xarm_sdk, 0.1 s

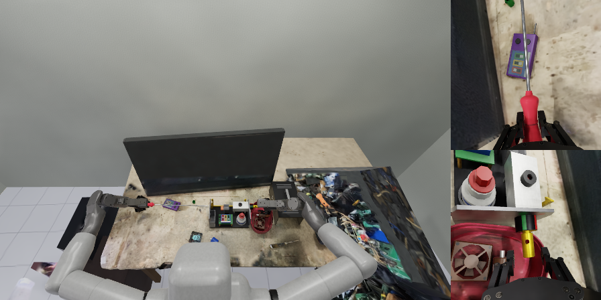R 483 -258 93, 36 57 -74, 91 -2 42, 39. L 501 390 97, 34 -49 -80, -91 3 -41, 21. Camera -82 -40 1149, 70 -2 -72, -2 -100 1
right.set_servo_cartesian([483.3, -258.1, 92.9, 150.5, -31.5, 105.3])
right.set_gripper_position(454)
left.set_servo_cartesian([501.0, 390.5, 97.2, -153.0, -25.7, -104.3])
left.set_gripper_position(241)

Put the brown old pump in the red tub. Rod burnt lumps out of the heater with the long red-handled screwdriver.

right.set_servo_cartesian([484.3, -257.1, 93.7, 150.0, -31.6, 105.5])
right.set_gripper_position(447)
left.set_gripper_position(0)
